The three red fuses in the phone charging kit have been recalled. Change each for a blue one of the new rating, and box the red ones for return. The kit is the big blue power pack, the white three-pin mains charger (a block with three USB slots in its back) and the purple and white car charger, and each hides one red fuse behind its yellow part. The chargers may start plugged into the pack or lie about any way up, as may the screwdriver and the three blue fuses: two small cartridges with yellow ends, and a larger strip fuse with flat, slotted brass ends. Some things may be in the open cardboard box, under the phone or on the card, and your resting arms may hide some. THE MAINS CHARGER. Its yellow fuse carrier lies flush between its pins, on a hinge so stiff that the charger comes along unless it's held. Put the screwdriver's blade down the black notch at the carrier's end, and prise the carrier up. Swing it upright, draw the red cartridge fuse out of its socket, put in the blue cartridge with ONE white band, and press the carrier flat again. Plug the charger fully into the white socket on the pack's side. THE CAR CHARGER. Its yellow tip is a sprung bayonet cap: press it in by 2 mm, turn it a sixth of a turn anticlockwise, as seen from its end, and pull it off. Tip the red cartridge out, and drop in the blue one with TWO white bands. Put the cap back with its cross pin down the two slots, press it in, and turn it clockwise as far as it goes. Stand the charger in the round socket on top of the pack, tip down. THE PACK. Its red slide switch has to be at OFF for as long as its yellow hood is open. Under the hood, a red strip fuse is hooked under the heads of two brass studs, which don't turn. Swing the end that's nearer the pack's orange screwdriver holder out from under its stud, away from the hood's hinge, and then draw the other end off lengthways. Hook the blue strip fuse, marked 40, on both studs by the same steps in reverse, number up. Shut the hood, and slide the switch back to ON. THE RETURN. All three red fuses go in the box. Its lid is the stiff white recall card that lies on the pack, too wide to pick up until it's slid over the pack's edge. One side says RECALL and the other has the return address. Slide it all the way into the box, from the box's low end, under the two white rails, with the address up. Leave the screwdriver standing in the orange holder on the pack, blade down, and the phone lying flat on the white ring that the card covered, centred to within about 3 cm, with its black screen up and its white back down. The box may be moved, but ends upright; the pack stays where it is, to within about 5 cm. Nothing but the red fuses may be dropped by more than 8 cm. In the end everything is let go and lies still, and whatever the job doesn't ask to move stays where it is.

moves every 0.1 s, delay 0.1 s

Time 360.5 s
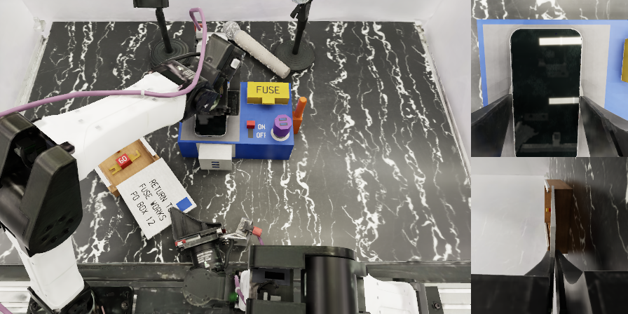C565 R469667298471508595507600493003 L487654357501576566600501498071

R494502497499497499498 L500504498
R494502497499497499498 L499504498
R494502497499497499498 L499504497
R495502498499497499498 L499504497
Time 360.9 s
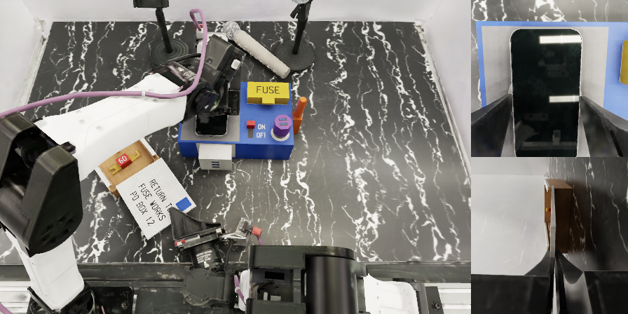C565 R468667298471509595507600493003 L487654358501575566600501498071

R497502498 L499504497
R498502498 L499504497
R499502499 L499504497
R499502499 L499504497
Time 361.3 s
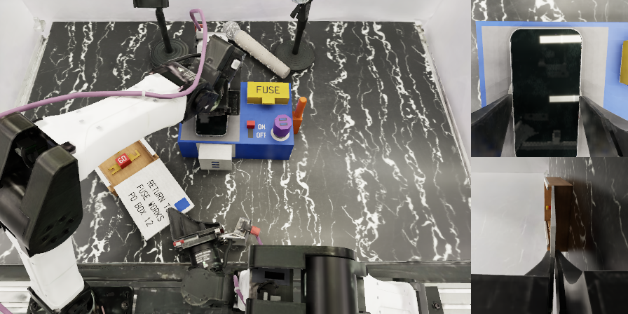C565 R468667298470509595506600493003 L487654358501575566600501498071

R499501499 L499504497
R499502499 L499504497
L499504497
L499503497
L499503497
L499503497
L499503497
L499503497
R500499497500498499498 L496505494496501502519
R500497496499497499498 L493507490494501503519
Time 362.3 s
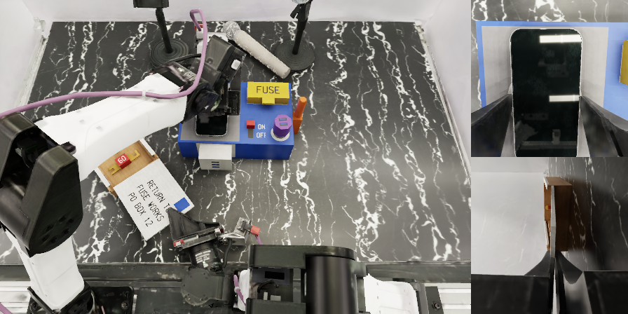C565 R468667298470509595506600492003 L487654358501575566600501498071

R501496496499496499498 L491493489493500503518
R503495497499496498498 L491473492495498502500
R505496498 L487455488494495501500
R505497500 L485439488496491499500
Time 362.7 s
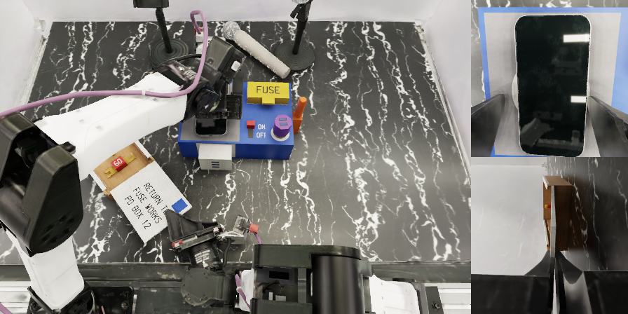C565 R467667297465511593508599491003 L484654353497580560600505498088

R505497501 L477428486498485495500
R505498501 L467424482499481494500
R504498502 L449433472499478494500
R503498503 L437440466499476494500
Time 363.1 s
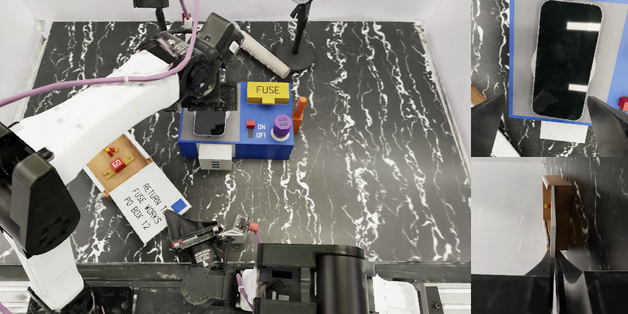C565 R466667297465511593509599491003 L479641348491584553599504511088

R502498505 L428454460499476495470
R501498506 L425468455497477496470
R501498507501502501498 L426480453495479496462
R501499508502502501498 L429483454495480496482
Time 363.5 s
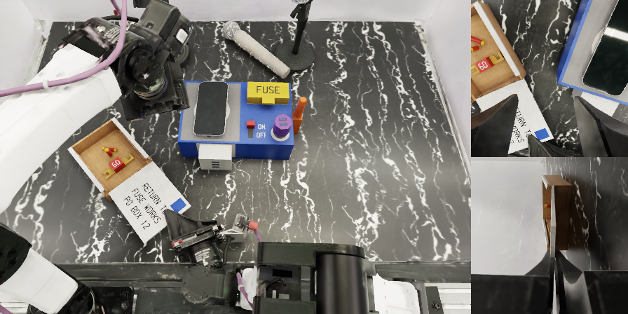C565 R466667297464512592509599491003 L456633336481587545594503533054

R501502507502503501498 L432483455496481495486
R502505506502503501498 L434483456497481495500
R503505505502504501498 L438483460498482495500
R505505505502504501498 L443484464499482495500
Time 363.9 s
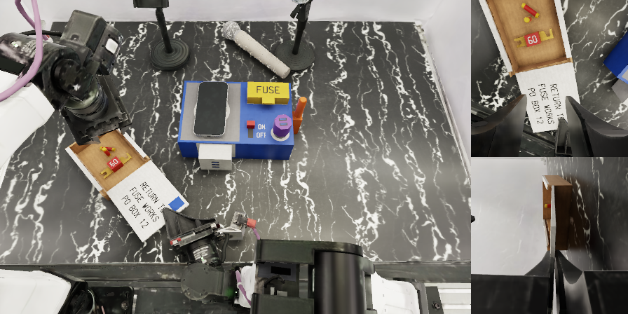C565 R465667298463511592508599491003 L434632322475591534585504553041

R506504505501504500498 L459486474501487496500
R506504505501504500498 L472488481501492497500
R506504505501504500498 L487489490
R506504505501504500498 L495490495
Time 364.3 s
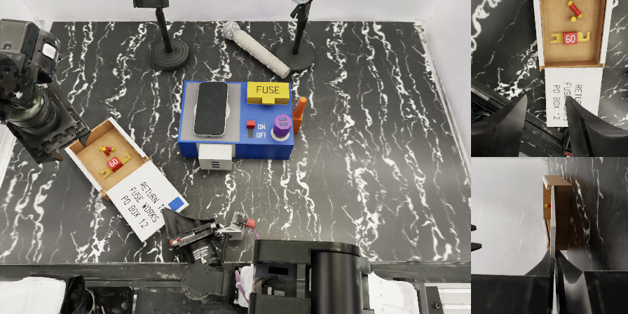C565 R465667298463511592508599491003 L424631316474592528576502564041

R506504504501504500498 L497490497503502500500
R505503504501503500498 L497489498503502500500
R505503504501503499498 L497489498504502500500
R505502504501503498498 L497489499504502500500
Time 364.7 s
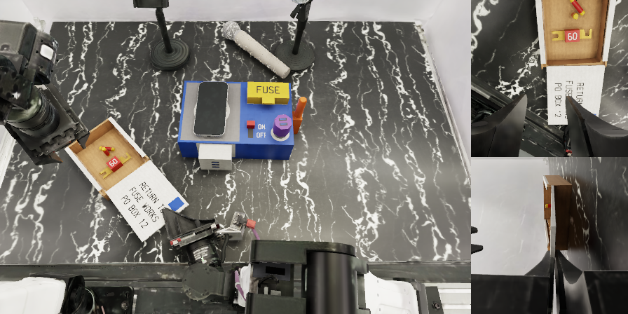C565 R465667298463510592506599492003 L424631315474593528577502564041

R505502503501503498498 L497489499504501500500
R505502503500503498498 L497491500503501500500
R505502503 L499495501
R504502503 L500497502
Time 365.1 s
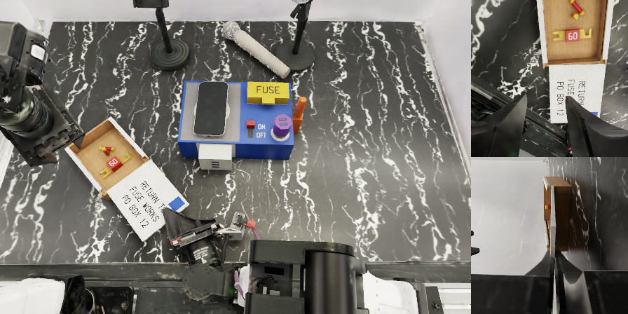C565 R465667298464510593507599492003 L423629314474592530578501563041

R503501502 L500497503
R502501501 L501497503
L501497503
L500498502
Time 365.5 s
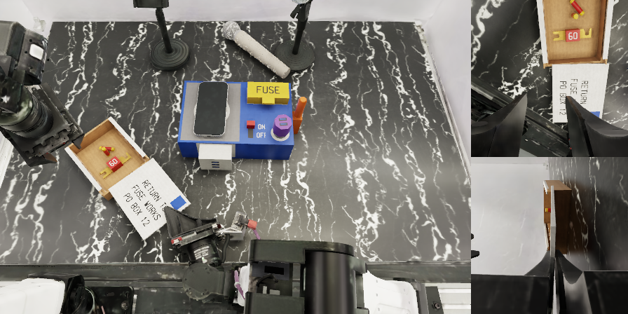C565 R466667299465510593507599492003 L423628315475592531578500563041

hold
hold
hold
R502499496500499499498
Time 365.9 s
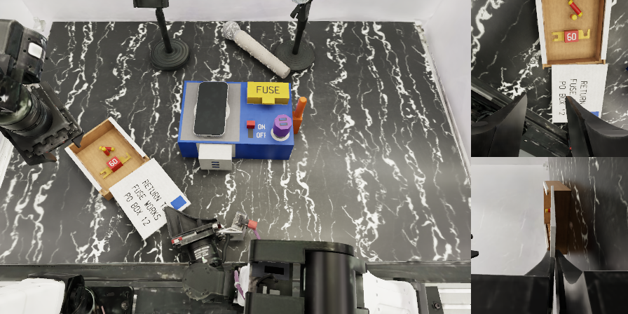C565 R466667299465510593506599492003 L423628315475592531578500563041

R503498492500498499498
R503496490500496498498
R503494488499495498498
R499494491499494498498
R495495494499494499498
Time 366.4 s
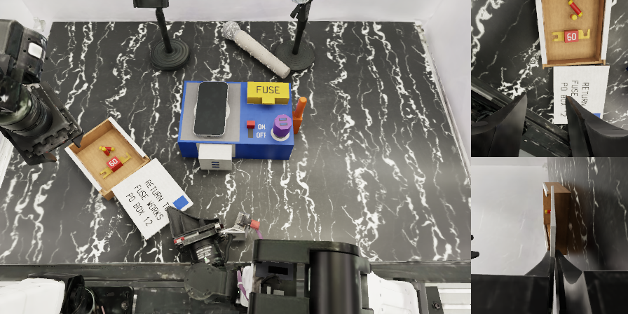C565 R468668299466512593512599491003 L423628315475592531578500563041

R491492494500494503498
R487483493500494508498
R487482493500494509498
R487482493500494509498
R487482493500494509498
R487482493500494509498
R488483493500494509498
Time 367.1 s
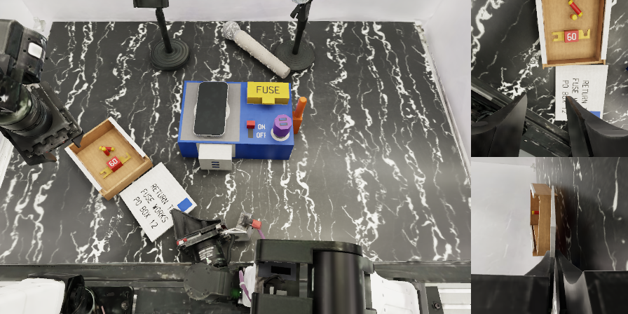C565 R469671298466514593517598491003 L423628315475592531578500563041

R490483494500495509498
R492483496500497509498
R495484498500499508498
R498487500500500507498
